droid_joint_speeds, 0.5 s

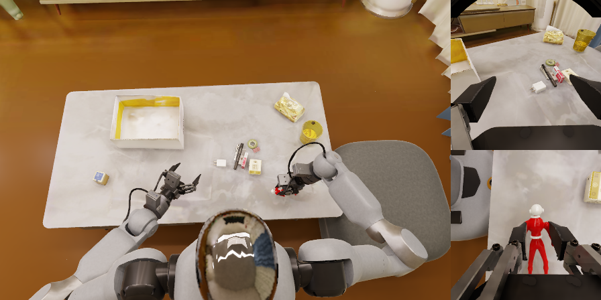R joints -54 32 2 100 -2 -14 -73, 326 -220 82, -6 48 -88, 100 3 -5, 31. L joints 88 -29 -11 -125 -43 1 -6, 400 139 212, 77 -54 -35, -55 -83 8, 98. Camera -11 17 1398, 38 -2 -93, -5 -100 0

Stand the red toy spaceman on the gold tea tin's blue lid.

[0.27, 0.16, -0.15, -0.19, 0.32, 0.22, -0.12, 0.76, -0.18, -0.10, 0.16, 0.30, 0.14, -0.31, 0.47, 0.00]
